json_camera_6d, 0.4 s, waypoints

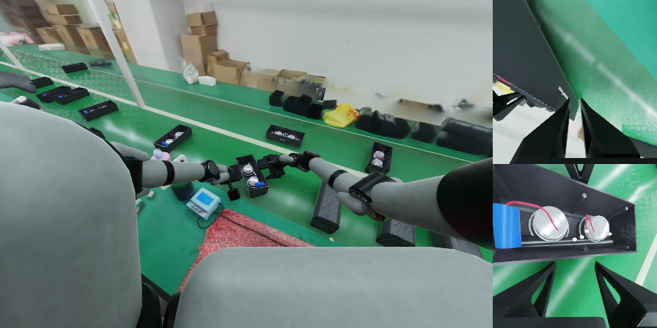R 89 40 813, -56 44 70, -27 -90 34, 66. L -46 58 782, 30 16 94, -92 31 24, 17. Base. Camera 639, 1 -70 -71
{"right": {"position": [0.089, 0.040, 0.813], "rotation": [-0.783, -0.005, -0.622, -0.268, -0.900, 0.344], "gripper": 0.066}, "left": {"position": [-0.046, 0.058, 0.782], "rotation": [0.253, 0.938, -0.237, -0.919, 0.309, 0.243], "gripper": 0.017}, "base": [0.000, 0.000, 0.000]}

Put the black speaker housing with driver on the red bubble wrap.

{"right": {"position": [0.078, 0.038, 0.807], "rotation": [-0.765, -0.002, -0.644, -0.292, -0.890, 0.350], "gripper": 0.067}, "left": {"position": [-0.042, 0.055, 0.781], "rotation": [0.272, 0.936, -0.222, -0.919, 0.321, 0.228], "gripper": 0.018}, "base": [0.000, 0.000, 0.000]}
